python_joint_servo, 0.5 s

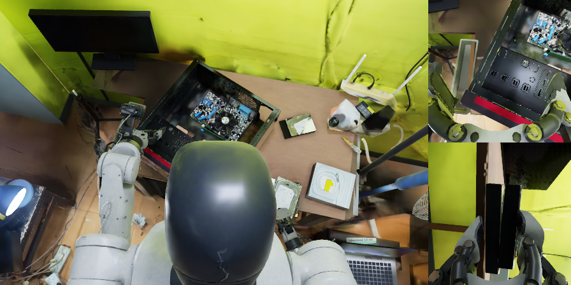R joints -120 -75 90 -73 -166 50 -25, 218 -236 24, 92 38 -12, 11 4 99, 43. L joints 89 -83 -93 -126 78 -7 -64, 457 251 268, 80 -11 -59, -15 -99 -2, 121. Camera 6 -10 1352, 34 2 -94, 4 -100 -1
right.servo_j([-2.096, -1.316, 1.574, -1.266, -2.890, 0.870, -0.433])
right.gripper.move(0.043)
left.servo_j([1.553, -1.453, -1.628, -2.194, 1.362, -0.119, -1.115])
left.gripper.move(0.121)

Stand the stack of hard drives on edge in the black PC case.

right.servo_j([-2.203, -1.304, 1.603, -1.455, -2.896, 0.799, -0.407])
right.gripper.move(0.028)
